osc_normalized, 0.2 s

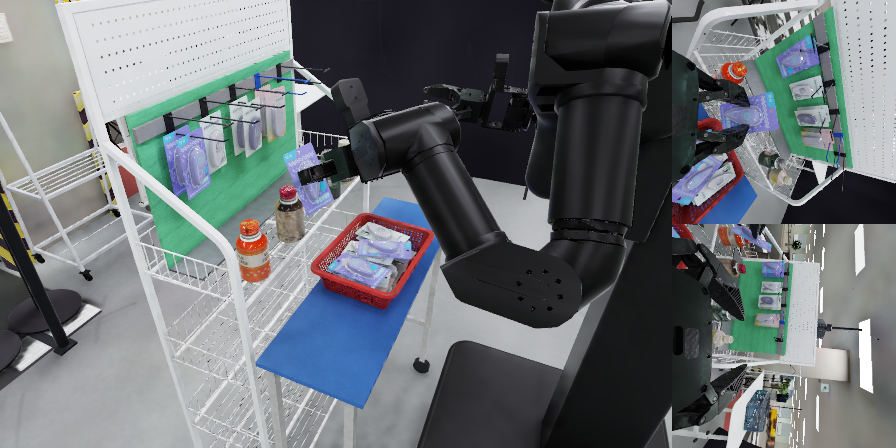R 340 -233 278, 99 15 7, 14 -99 9, 89. L 441 151 210, 76 -37 -53, -46 -89 -5, 32. Camera 50 872 618, 36 -76 -54, -91 -42 0

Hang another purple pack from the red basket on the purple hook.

[0.000, 0.000, 0.000, 0.000, 0.000, 0.000, -1.00, 0.086, 0.134, 0.097, 0.001, -0.170, 0.123, 0.59]
